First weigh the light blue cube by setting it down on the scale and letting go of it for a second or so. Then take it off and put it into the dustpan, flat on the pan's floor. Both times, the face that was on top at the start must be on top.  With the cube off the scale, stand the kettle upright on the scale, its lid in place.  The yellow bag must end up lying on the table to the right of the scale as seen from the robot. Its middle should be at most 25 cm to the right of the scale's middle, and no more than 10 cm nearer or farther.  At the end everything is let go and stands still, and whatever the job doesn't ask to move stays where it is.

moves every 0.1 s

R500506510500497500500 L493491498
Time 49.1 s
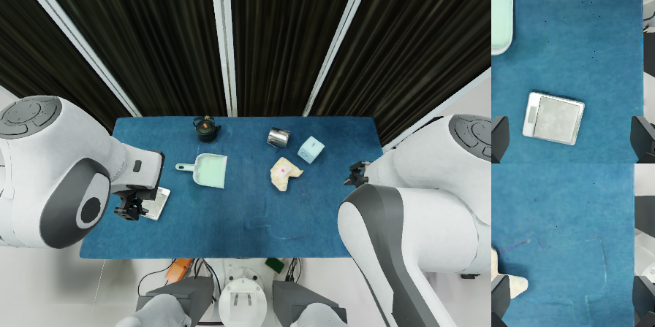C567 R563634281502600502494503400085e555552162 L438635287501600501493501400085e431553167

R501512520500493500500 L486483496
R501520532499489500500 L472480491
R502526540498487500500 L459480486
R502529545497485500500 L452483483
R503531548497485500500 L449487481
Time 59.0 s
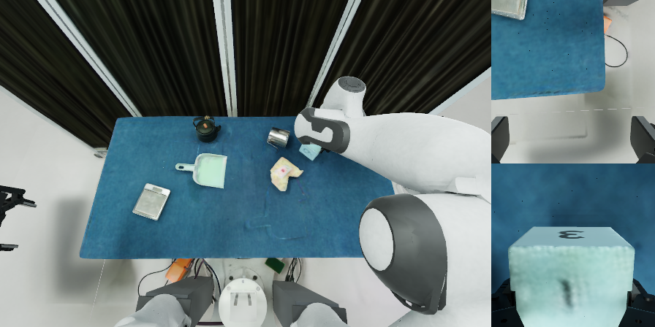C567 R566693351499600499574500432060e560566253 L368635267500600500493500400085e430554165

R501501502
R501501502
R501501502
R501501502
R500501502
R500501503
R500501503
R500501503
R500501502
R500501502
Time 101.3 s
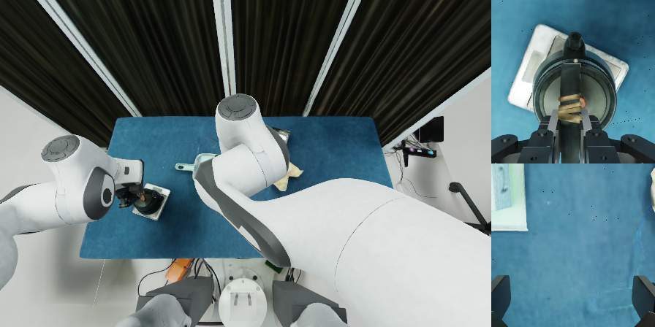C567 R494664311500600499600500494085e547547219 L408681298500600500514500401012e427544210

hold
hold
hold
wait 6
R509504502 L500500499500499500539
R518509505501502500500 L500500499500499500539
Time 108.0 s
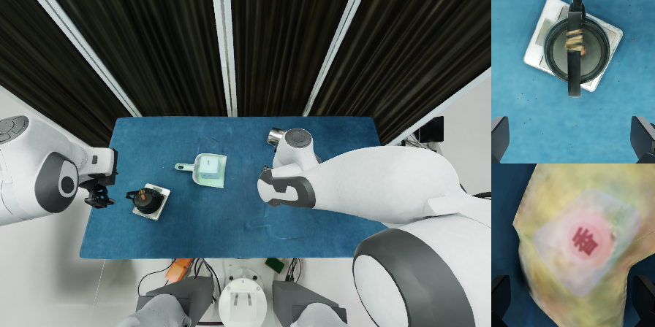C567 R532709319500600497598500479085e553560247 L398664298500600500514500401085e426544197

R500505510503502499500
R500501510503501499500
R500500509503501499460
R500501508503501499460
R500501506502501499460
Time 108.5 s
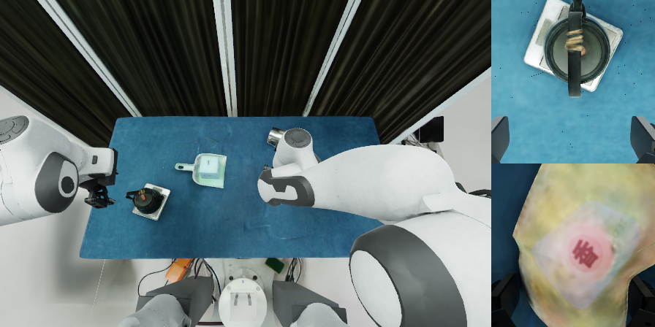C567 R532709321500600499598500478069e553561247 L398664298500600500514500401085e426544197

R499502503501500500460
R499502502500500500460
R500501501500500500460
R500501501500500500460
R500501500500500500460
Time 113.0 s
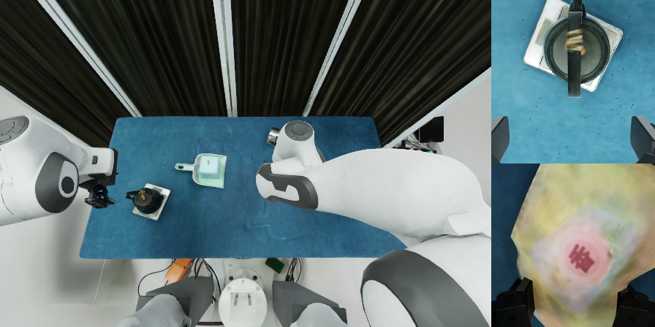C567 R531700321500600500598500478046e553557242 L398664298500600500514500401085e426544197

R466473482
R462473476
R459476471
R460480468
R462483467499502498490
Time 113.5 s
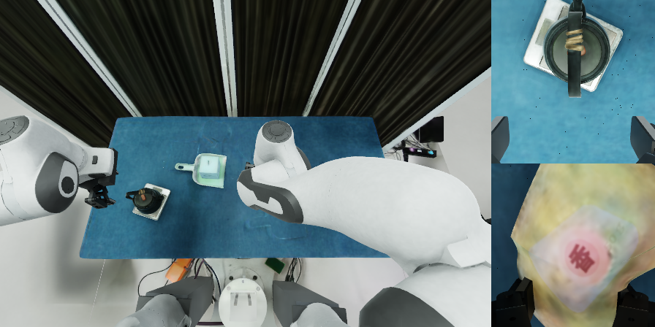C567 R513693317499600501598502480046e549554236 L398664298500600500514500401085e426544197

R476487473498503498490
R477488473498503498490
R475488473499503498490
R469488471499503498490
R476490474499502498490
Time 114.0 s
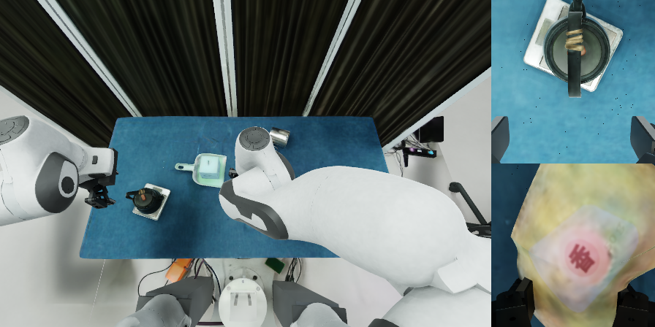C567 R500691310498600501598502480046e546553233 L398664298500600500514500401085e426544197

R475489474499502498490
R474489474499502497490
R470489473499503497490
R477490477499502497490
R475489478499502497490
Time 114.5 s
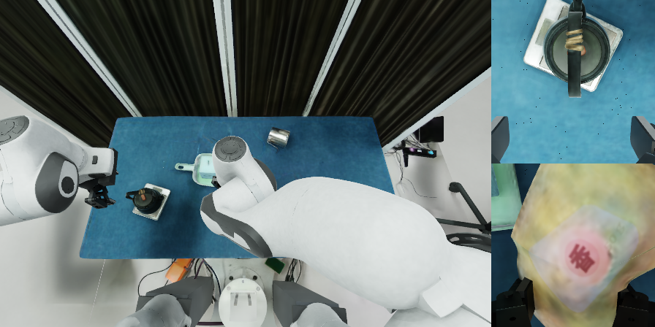C567 R487689303498600500598502480046e542552231 L398664298500600500514500401085e426544197

R473489479499502497490
R468488479500502497490
R476490483500502497490
R474491482500502497490
R472493482500502496490
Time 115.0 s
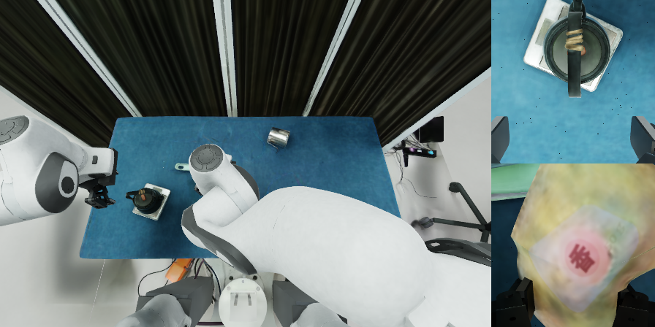C567 R474687296497600500598503479046e539552229 L398664298500600500514500401085e426544197

R467494480500502496490
R475496485500502496490
R473501484500502496490
R471506485499502496490
R467510484499501496490
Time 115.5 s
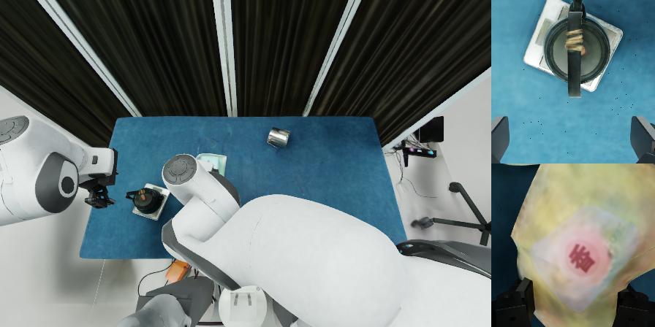C567 R462686290497600500598503479046e536553229 L398664298500600500514500401085e426544197

R474509488499501497490
R475517489500501497490
R477524490500502497490
R474530490501502497490
R480525493501502497490
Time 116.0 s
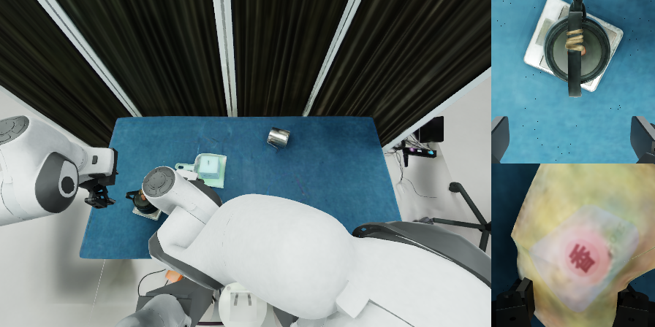C567 R451692283498600498598501479045e530558234 L398664298500600500514500401085e426544197

R485528497
R492529502
R496529505502501498490
R498526506
R499523505
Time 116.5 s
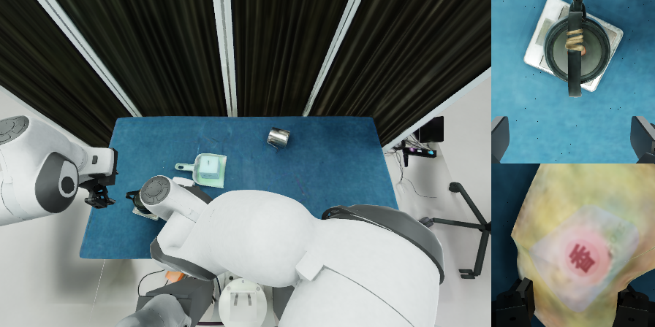C567 R448702282499600497598500479045e525563239 L398664298500600500514500401085e426544197

R499518505502501499490
R500514505503501499490
R500512505503501498490
R501510505503501498490
R501508505503501498490
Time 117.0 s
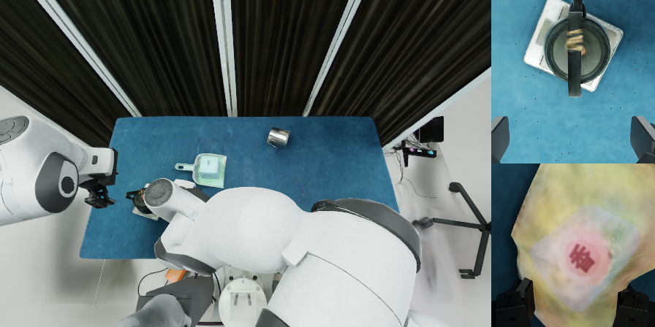C567 R448707282499600497598500479045e523566241 L398664298500600500514500401085e426544197

R501506505503501499490
R502505504503501499490
R503504504503501498490
R504504503502501498490
R504503502502501498490
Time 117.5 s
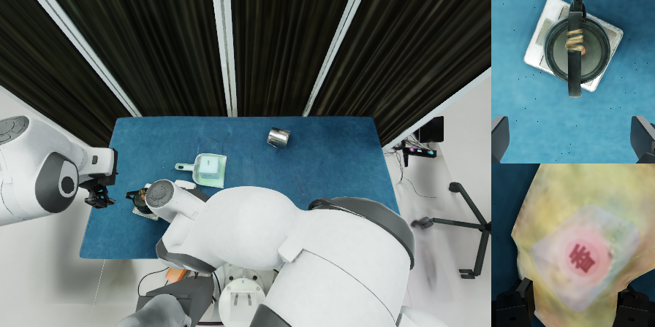C567 R448709282499600497598500479045e522567242 L398664298500600500514500401085e426544197

R504502503502501498490
R503502503503501499490
R503501503503501499490
R503501503503501499490
R504501503502501498490
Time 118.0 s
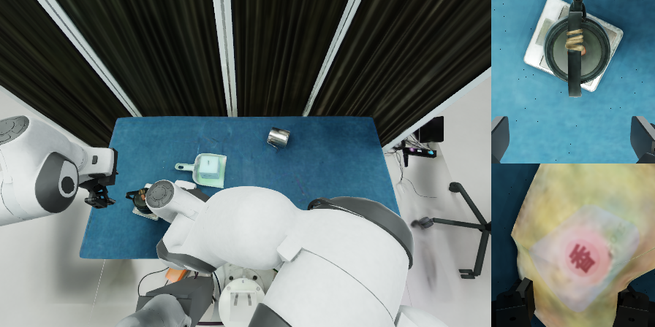C567 R448709282499600498598501479045e522567242 L398664298500600500514500401085e426544197

R504501502
R504500502
R504500502
R503500501
R503500501
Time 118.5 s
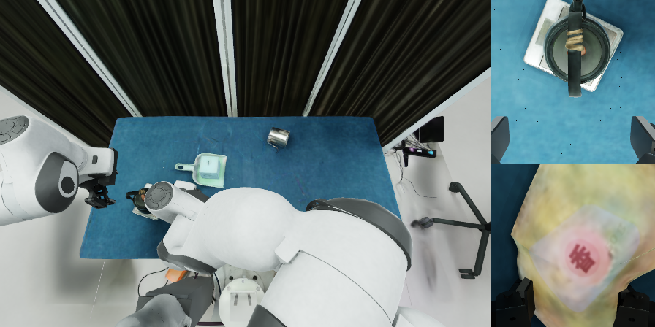C567 R448710283500600499598500478045e521567242 L398664298500600500514500401085e426544197

R503500501
R502500500
R502499500
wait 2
R501499499500500500540
R501499499500500500540
R501499499500500500540
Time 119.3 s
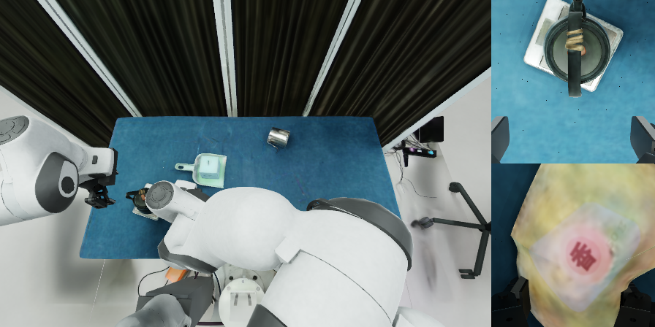C567 R449710283500600500597500478056e521567242 L398664298500600500514500401085e426544197

R500499498500500500533
R499499497500500500525
R499499497500500500516
R499499497500500500508
R499499498
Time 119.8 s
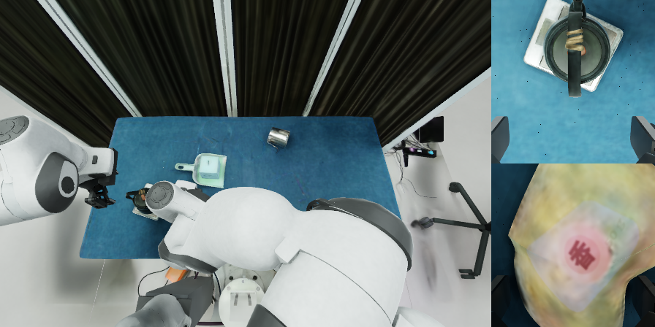C567 R449710283500600500598499478085e521567242 L398664298500600500514500401085e426544197

R499498498
R499498499
hold
hold
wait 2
R501490499
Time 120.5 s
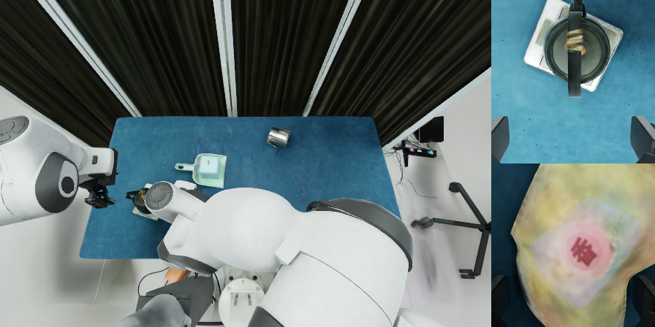C567 R448709283500600500597500478085e522566241 L398664298500600500514500401085e426544197

R500481499
R500467500
R501456500
R502445500
R503437499
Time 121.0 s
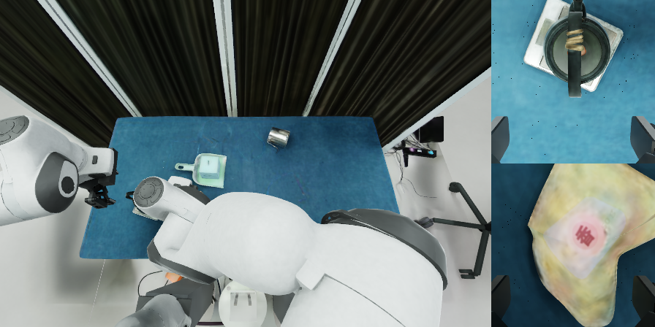C567 R447697283501600501597499477085e526561236 L398664298500600500514500401085e426544197

R504436499
R504437498
R504449498
R504460498498498502500
R503478498498498502500
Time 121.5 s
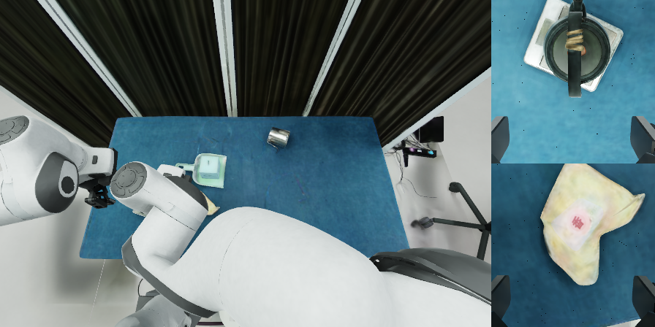C567 R448675283501600502597499476085e533553226 L398664298500600500514500401085e426544197

R502492498497498502500
R501501498497498501500
R500504499497498501500
R499504499497498502500
R498503500497498502500
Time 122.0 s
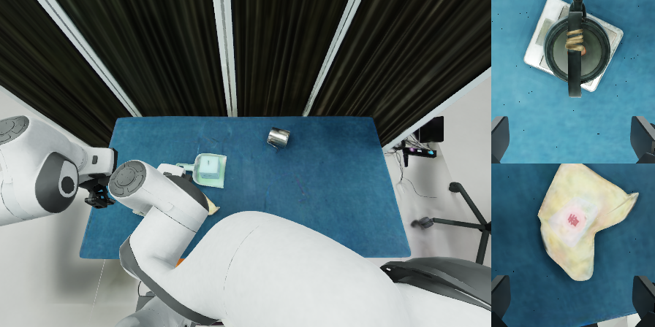C567 R449674282502600502597499476085e534552224 L398664298500600500514500401085e426544197

R498503501498498502500
R497502501
R497502501
R496502500
R496502501
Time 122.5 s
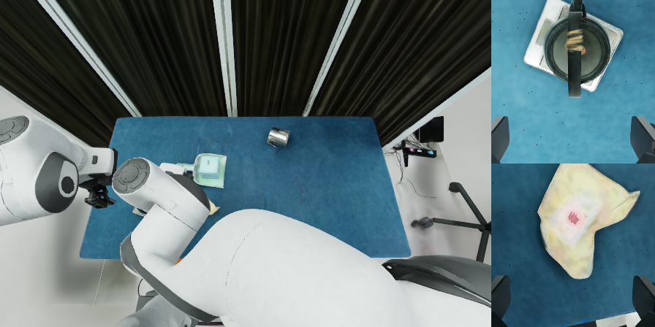C567 R449674282501600500598499478085e534552225 L398664298500600500514500401085e426544198

R497501501
R497501502
R498500502
R499500502
hold
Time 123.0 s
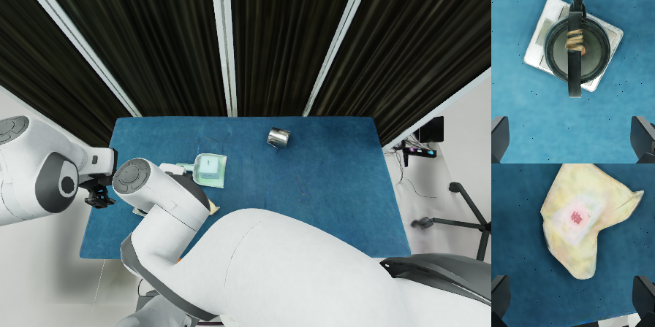C567 R449675282500600500598500478085e534552225 L398664298500600500514500401085e426544198

hold
hold
hold
hold
hold
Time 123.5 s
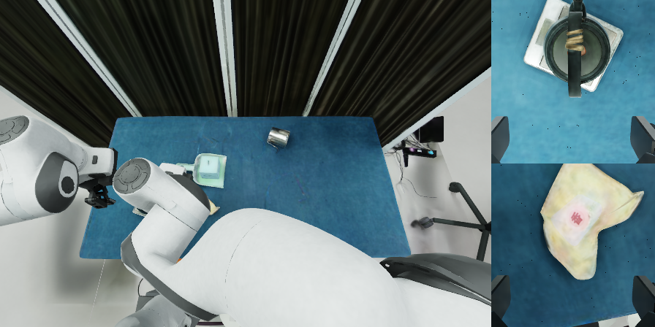C567 R448675282500600500598500478085e534552225 L398664298500600500514500401085e426544198

hold
hold
hold
hold
hold
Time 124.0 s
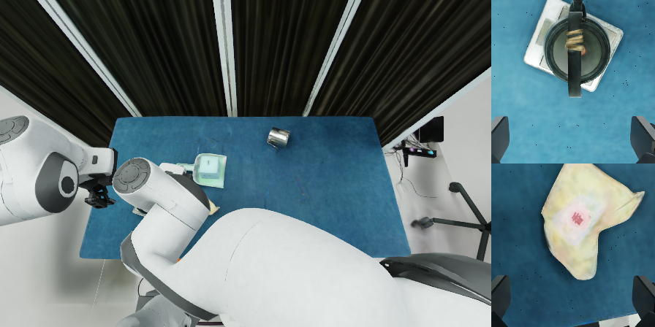C567 R448675283500600500598500478085e534552225 L398664298500600500514500401085e426544198

done
